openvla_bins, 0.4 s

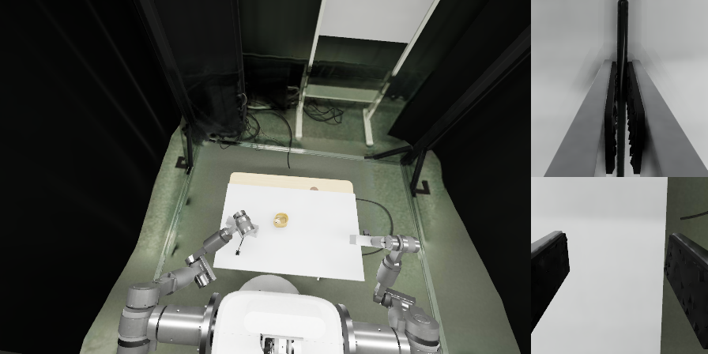R 485 329 1198, 0 24 97, 99 10 -2, 52. L -119 321 1313, -1 48 88, 95 29 -15, 4. Camera 1320, 1 -48 -88

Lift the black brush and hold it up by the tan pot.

117 118 122 133 123 123 133 129 118 112 121 123 122 0
